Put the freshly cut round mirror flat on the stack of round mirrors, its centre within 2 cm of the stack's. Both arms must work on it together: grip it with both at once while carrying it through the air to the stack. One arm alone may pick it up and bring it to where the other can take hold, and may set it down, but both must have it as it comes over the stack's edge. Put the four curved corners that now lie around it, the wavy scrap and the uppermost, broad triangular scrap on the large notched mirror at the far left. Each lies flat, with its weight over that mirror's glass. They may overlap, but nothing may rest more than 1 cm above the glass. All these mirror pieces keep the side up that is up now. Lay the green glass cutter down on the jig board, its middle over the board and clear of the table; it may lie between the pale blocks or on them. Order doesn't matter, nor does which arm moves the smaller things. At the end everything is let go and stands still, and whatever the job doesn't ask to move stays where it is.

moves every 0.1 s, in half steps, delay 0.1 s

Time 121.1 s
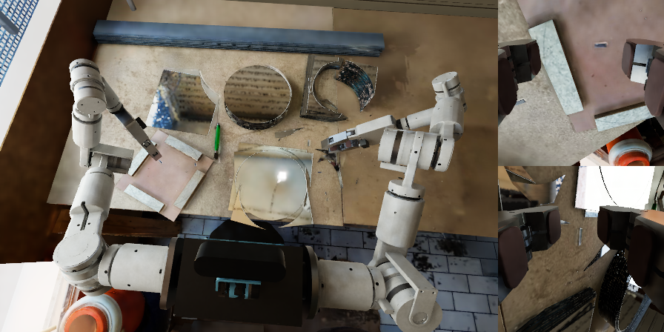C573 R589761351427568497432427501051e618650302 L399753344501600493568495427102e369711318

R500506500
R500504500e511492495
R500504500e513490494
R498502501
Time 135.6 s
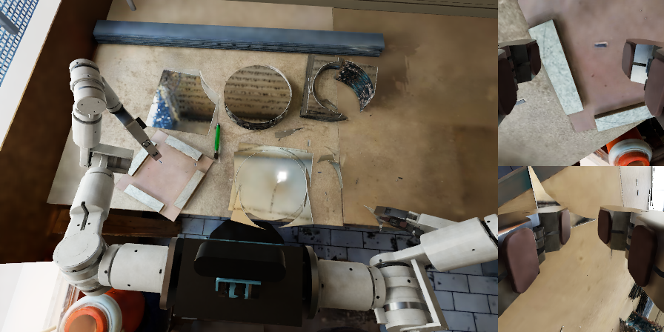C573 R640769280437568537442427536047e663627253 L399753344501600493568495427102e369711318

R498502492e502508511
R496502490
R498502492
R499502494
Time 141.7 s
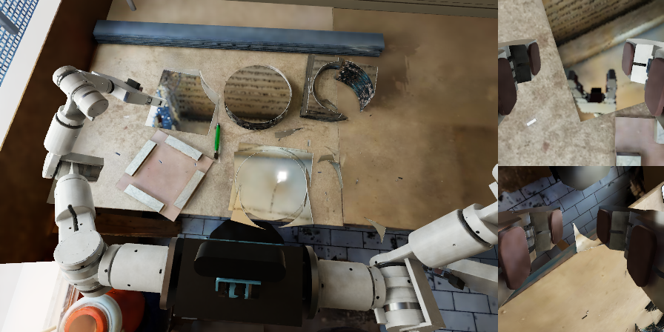C573 R648744239459588523425453546051e636612260 L394744405511586549587515454102e344705306

L430424620540496508500e450476465
L428412612541500510500e450478460
L431402601541502513500e452476459
L437396588541504517500e453472458
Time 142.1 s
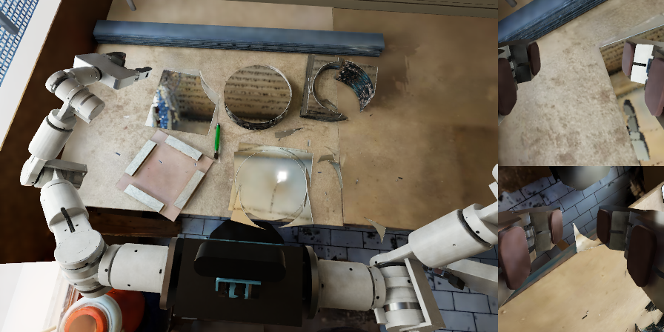C573 R648744239459588523425453546051e636612260 L381725432506566575586534463102e333700298

L445392576540506520500e454472455
L457394559539510521500e458470455
L470394547536514525500e460470454
L484402531533516527500e466468455
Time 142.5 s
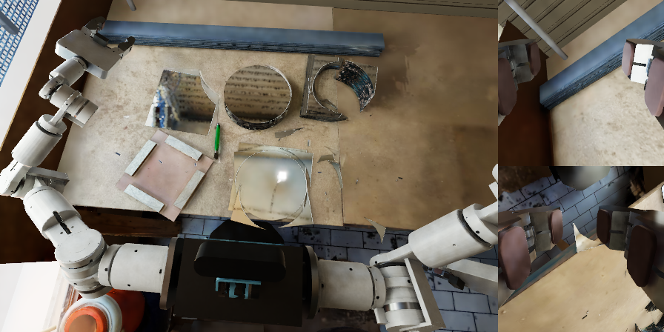C573 R648744239459588523425453546051e636612260 L371701448503541591577557472102e324694289

L499408517530518526500e467468454
L510422505528520527500e470468455
L521434496527520528500e473468456
L531452486521522527500e477468458
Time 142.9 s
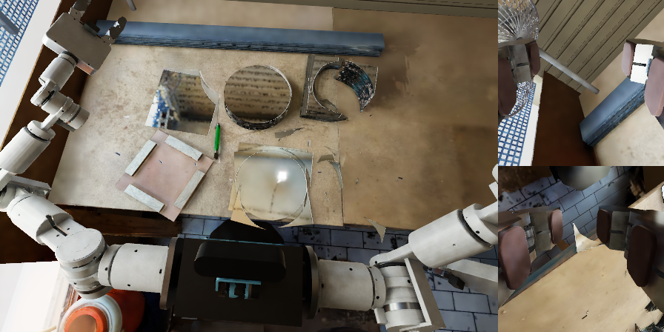C573 R648744239459588523425453546051e636612260 L373680451512519597560577478102e317687279

L539464479517522527500e480468460
L542476472516522526500e483470464
L546488467513522525500e484472463
L542502465510520524500e487472468
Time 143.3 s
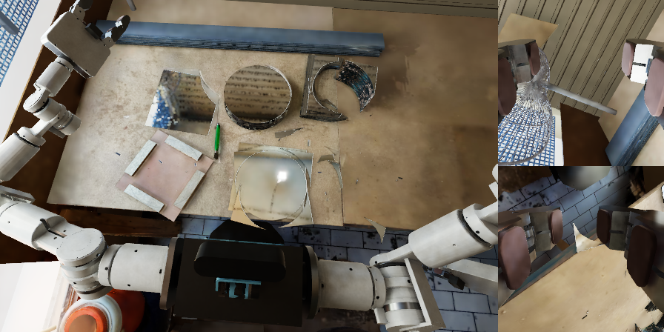C573 R648744239459588523425453546051e636612260 L383673446526510596539590480102e313681271

L541508463508520521500e490474469
L535514465506518517500e492476472
L531516467505514516500e494480478
L524518471502512515500e496484482
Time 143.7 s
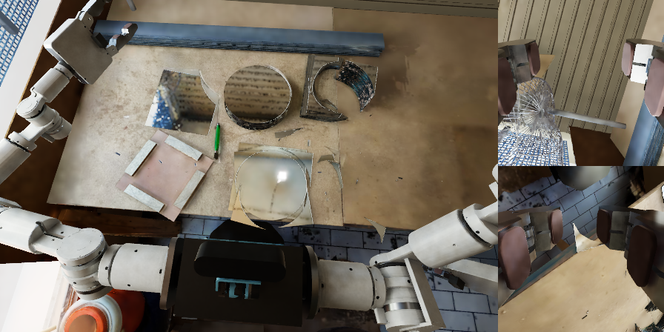C573 R648744239459588523425453546051e636612260 L393673438539508592522596482102e311676265

L520516476500510512500e496488486
L515508482501508506500e498494489
L510506489e499498494
L501508497e499498498
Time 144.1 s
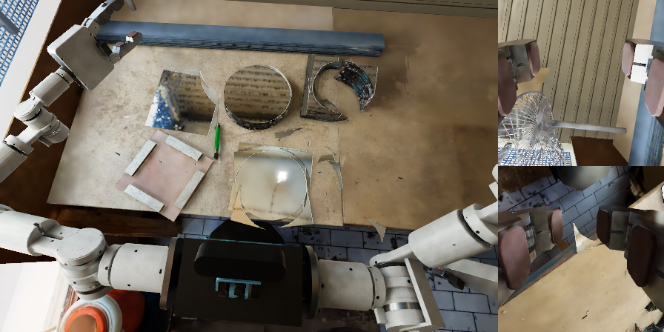C573 R648744239459588523425453546051e636612260 L397677433545511589514597481102e310673262

hold
hold
hold
hold
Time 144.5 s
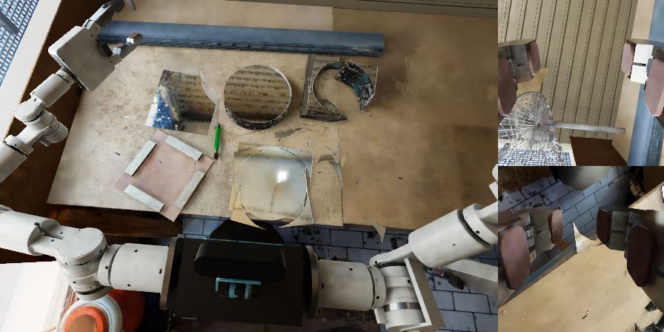C573 R648744239459588523425453546051e636612260 L397678433545511589514597481102e310673262

L497496499e501496497
L492488495502500503500e499492491
L484474489505500504500e497488483
L478464483508502505500e496486474
L475456478508502509500e496478470
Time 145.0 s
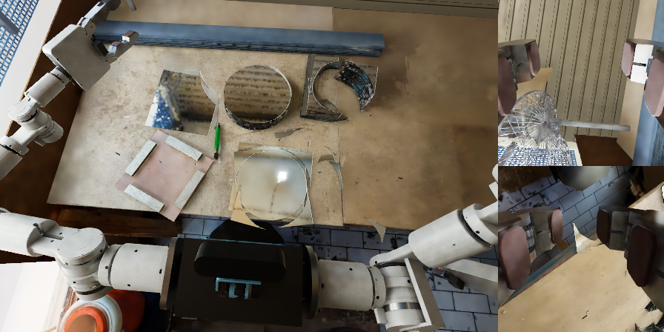C573 R648744239459588523425453546051e636612260 L394673432545509589512598484102e310671259

L476452472509502511500e497468464
L485440464511506514500e499464461
L500440458511508519500e504458460
L516438450512510523500e509448462
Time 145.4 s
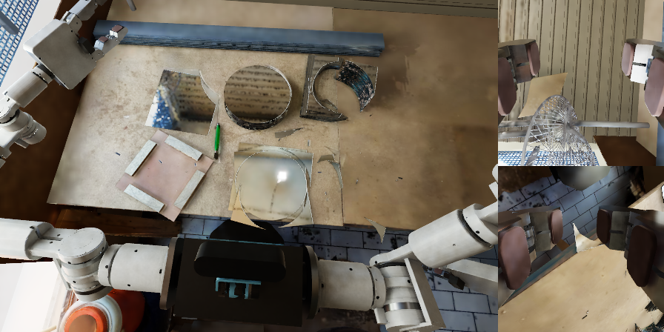C573 R648744239459588523425453546051e636612260 L391661425548507588502600492102e310664252

L538454447509512530500e517434466
L568470439506516534500e524430474
L595484433506522536500e531426481
L620504424503528540500e538422493
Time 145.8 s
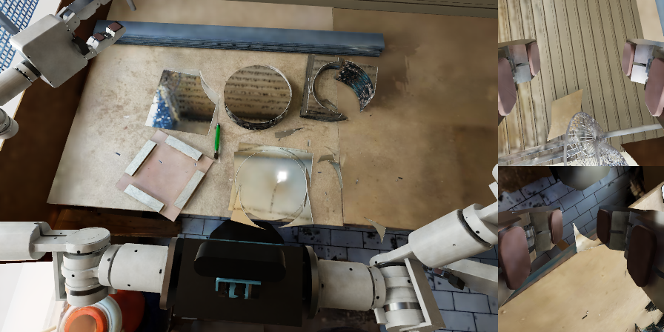C573 R648744239459588523425453546051e636612260 L403651412556512582479598500102e314651245

L642530413501532544500e546420502
L657560404498534546500e553420514
L665588390494538548500e561424526
L664614374491542550500e566428539
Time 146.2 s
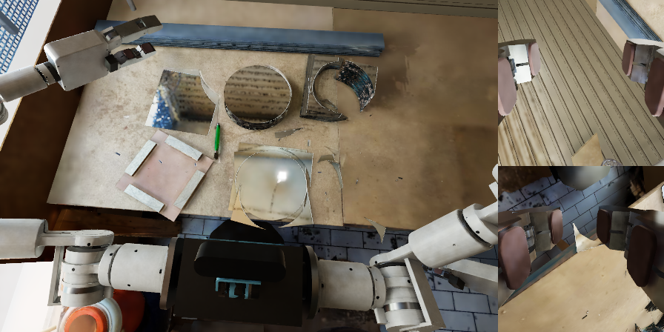C573 R648744239459588523425453546051e636612260 L436658391568533566450586510102e324634246

L658636359488546549500e571436551
L643650342485548549500e573444558
L620660328484548547500e576454563
L595660318483550545500e576466566
